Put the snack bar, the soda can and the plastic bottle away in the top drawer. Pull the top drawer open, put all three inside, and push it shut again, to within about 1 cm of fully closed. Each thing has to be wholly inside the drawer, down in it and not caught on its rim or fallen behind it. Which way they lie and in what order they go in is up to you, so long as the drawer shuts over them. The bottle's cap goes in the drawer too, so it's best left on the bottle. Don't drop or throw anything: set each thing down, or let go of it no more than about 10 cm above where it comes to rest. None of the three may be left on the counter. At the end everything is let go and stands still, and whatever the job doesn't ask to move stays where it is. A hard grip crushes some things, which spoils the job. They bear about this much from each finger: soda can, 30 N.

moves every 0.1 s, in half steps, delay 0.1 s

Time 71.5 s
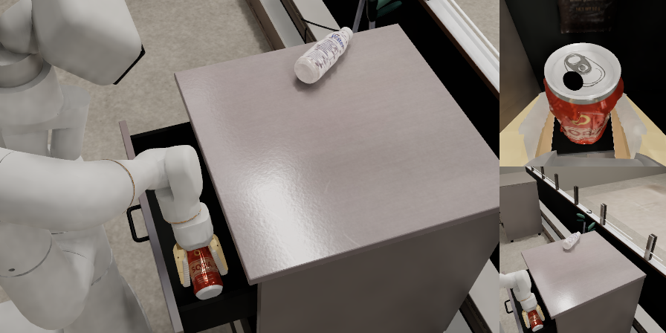C553 R474804405519591462405508471064e413681376

R500514500
R502514500
R502514500
R500514500
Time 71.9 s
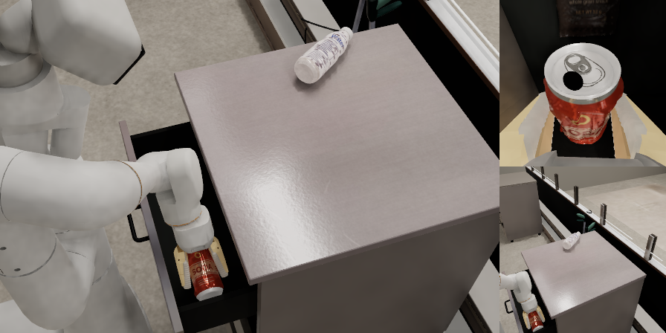C553 R474806405519591462405507471064e416682376

R500514500
R500512502
R500512502
R500512500
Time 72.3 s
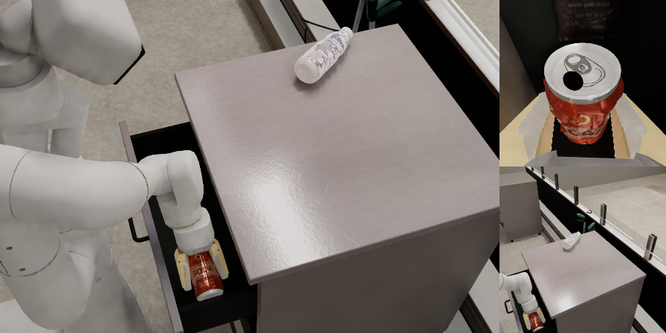C553 R474808405519591462405507471064e419682377

R500512500
R500512500
R500512500
R500512500
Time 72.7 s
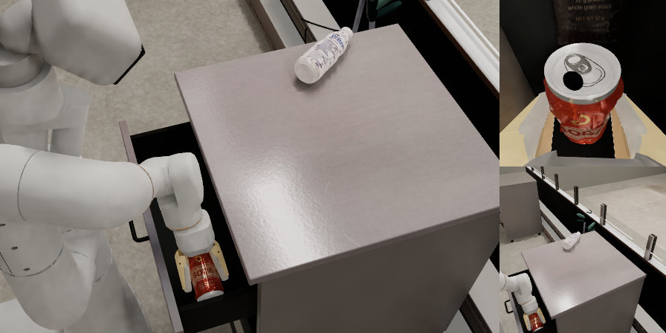C553 R474810405519591462405507471064e421682377

R500512500
R500512500
R500508500
R500504502
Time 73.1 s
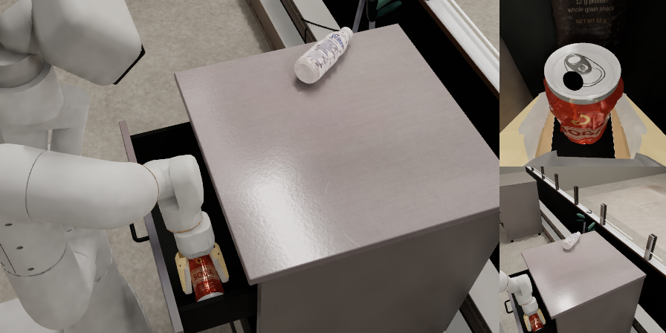C553 R474812405518591462405507471064e423682377

hold
hold
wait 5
R500500498500500500516
R500500498500500500516
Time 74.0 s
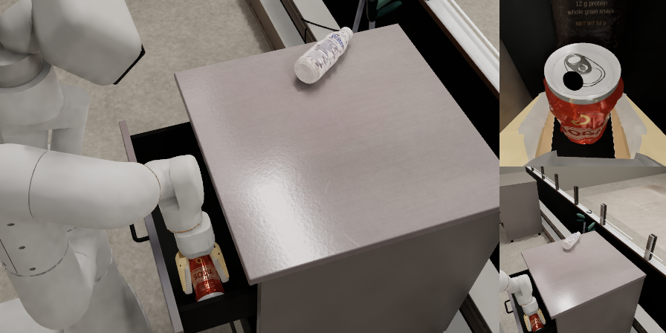C553 R474812405518591462405507471066e424683378

R500500500500500500510
hold
hold
hold
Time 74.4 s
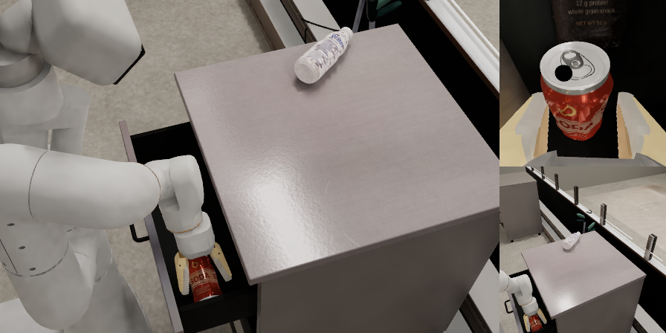C553 R474812405518591462405507471079e424683377

R500488500
R500476500
R500468498
R500468498
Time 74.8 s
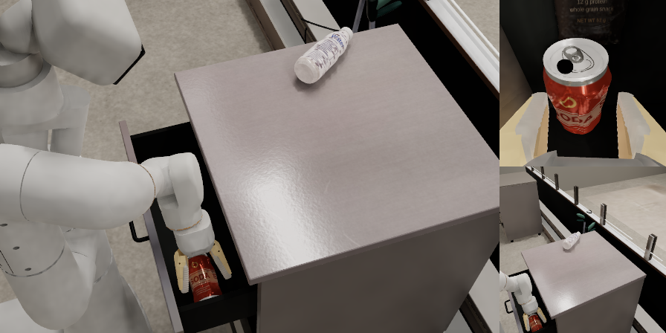C553 R474810405518591462405507470079e421682377

R500468498
R500468498
R500468498
R500468500
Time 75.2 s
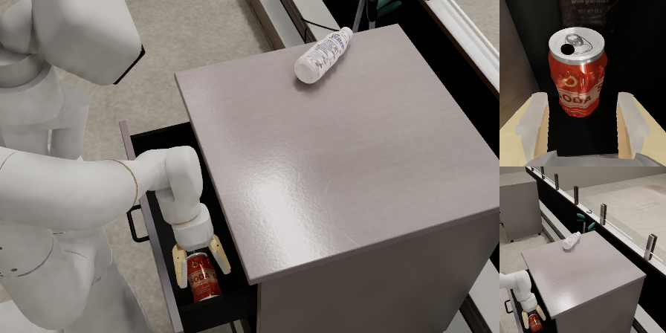C553 R474804405518591462405507470079e413681376

R500478500
R500478498
R500474498
R500468498
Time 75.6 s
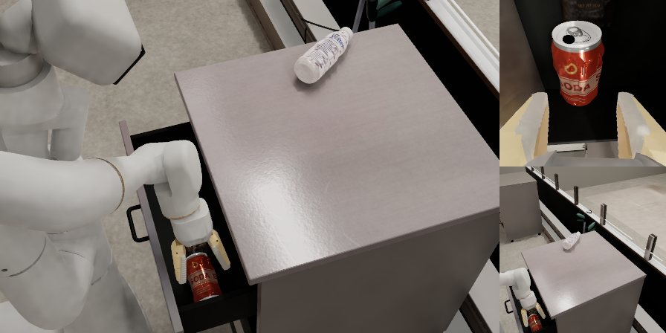C553 R474799405518591462405507470079e408681376

R498468498
R498468498500502500500
R498468500
R498470500500500502500
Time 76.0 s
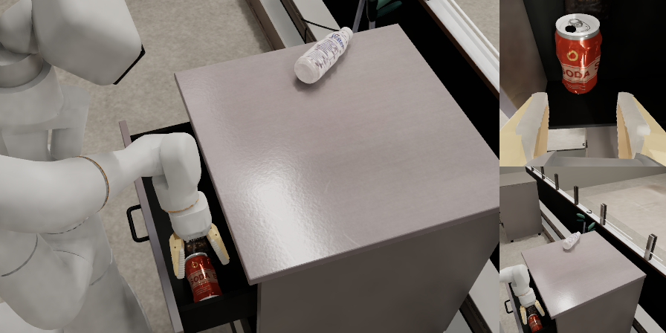C553 R473793404518591462405506470079e402681375

R500470498
R500480498
R498478500
R498472498498502502500
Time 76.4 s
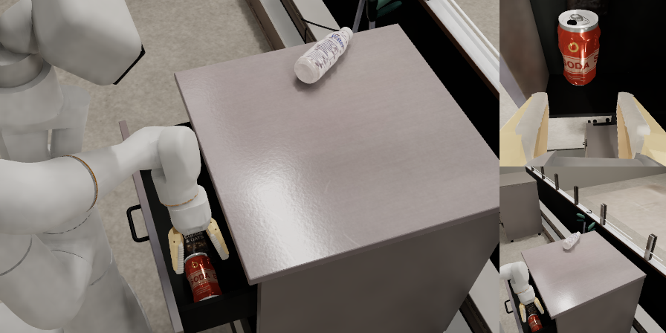C553 R473788404517591462405505470079e398681375

R498468498
R498470500
R498470498500500502500
R498470498
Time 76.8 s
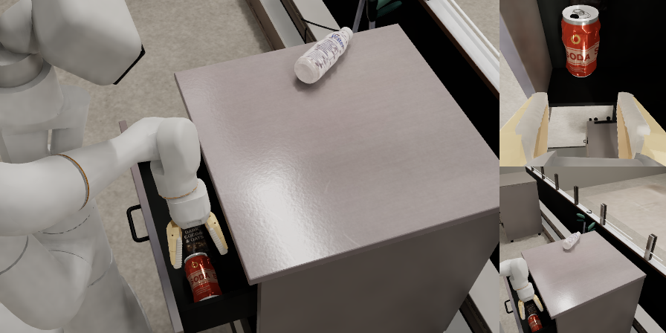C553 R472782404516591461405504470079e395681375

R498470498500502502500
R498468500
R498478500
R498480502500502502500
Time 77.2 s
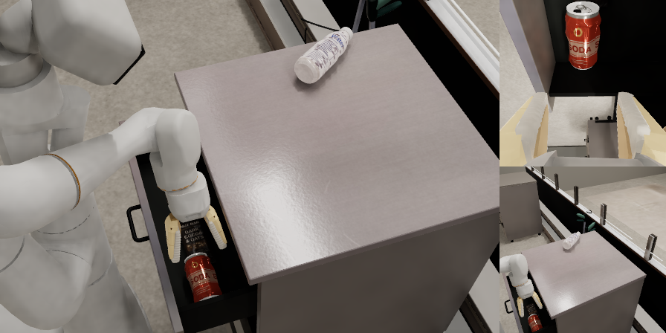C553 R472776404515591461405502470079e393681374

R498474502
R499472504502502502500
R499470504
R498470502502504502500
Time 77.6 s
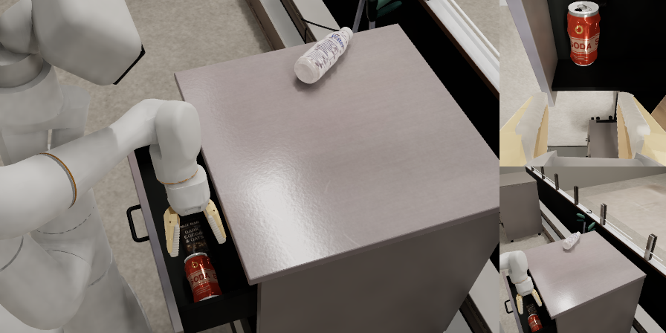C553 R472771405513591461404501471079e392681374

R497470505
R499470504
R499470504502502502500
R498480502
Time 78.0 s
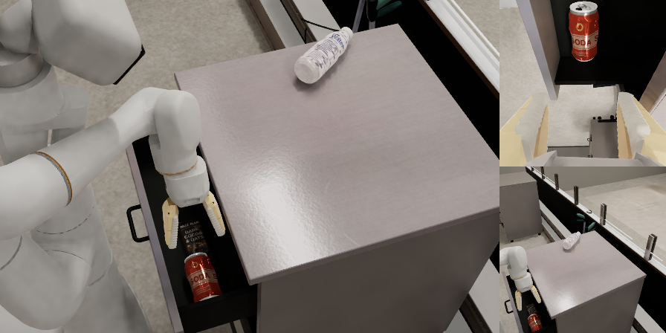C553 R471765406512592462404501472079e391681374

R499480506504504499500
R500476510506506499500
R500472512506506499500
R502472512506506501500
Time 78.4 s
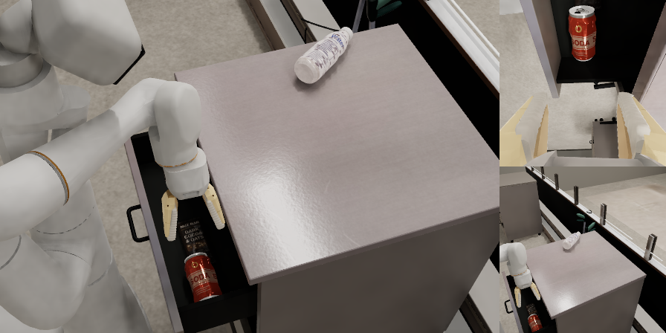C553 R471761407511593464403502475079e390681374

R503474514506506501500e494498509
R503476514506506499500e492496512
R500476508506508499500
R500474510506506501500
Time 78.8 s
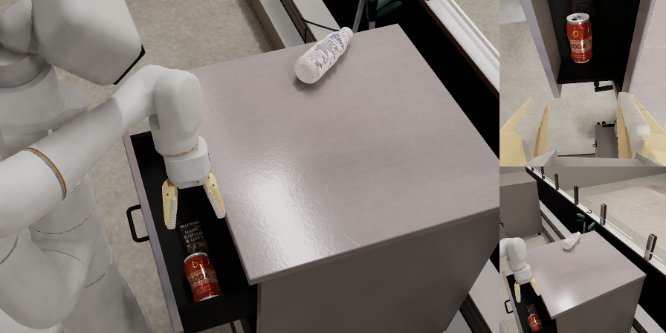C553 R472756410510594467402503478079e389681375

R502482508504504501500
R507488513506504499505
R510488520506506499505
R513488524508506498500
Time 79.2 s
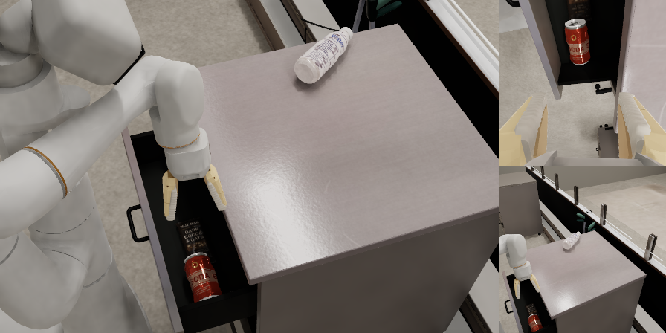C553 R472752413510595471402504482082e390681375

R513490526508504498500
R513488526507506496500
R511488526505506497500
R511488526506504499500
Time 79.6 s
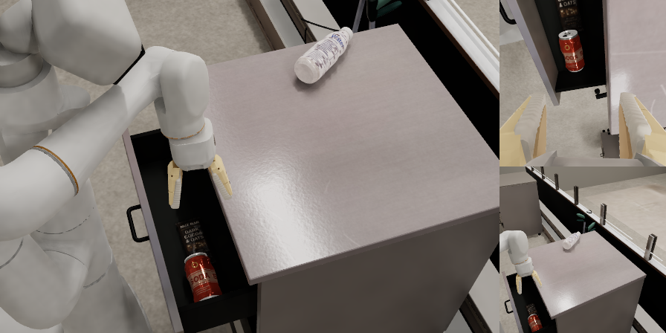C553 R475749417511596475401507487083e394681375

R510490520506502499500
R512494520506504499505
R515496524506504499505
R516496527506504499500
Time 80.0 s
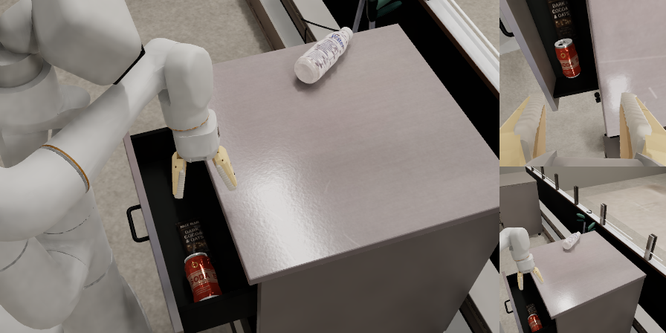C553 R477748422511597479401509490087e398681374

R516496527505504497500
R516496527505504497500
R516496527506504499500
R516496527506502499500
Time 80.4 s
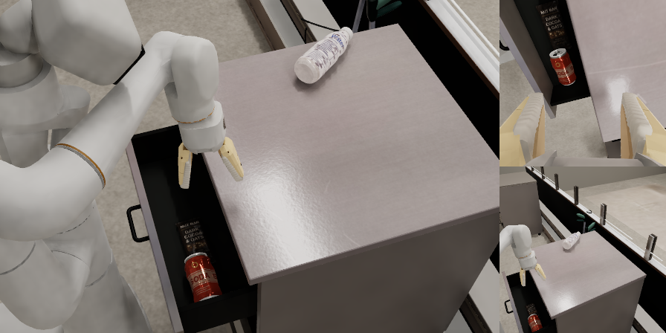C553 R480747427513598482401512494088e403681374

R512498520506502499500
R513498522506502499505
R513496526505504497505
R516496527505504497500
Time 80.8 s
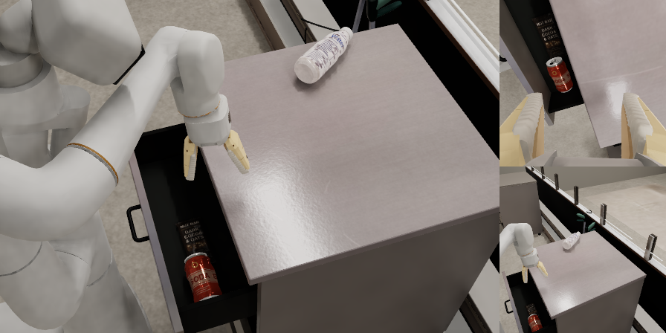C553 R483746431514598485401513497091e408681374

R516496527506504499500
R516496527508504498500
R516498527506504499500
R516496527505504497500
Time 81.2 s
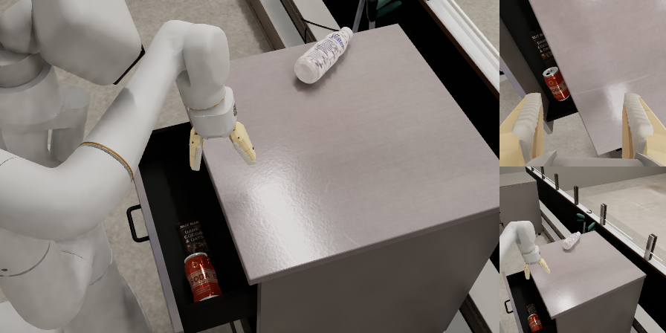C553 R486745436515598489401515501092e413681374

R511498522
R511496522506502499505
R513496526508504498505
R518496527507504496500
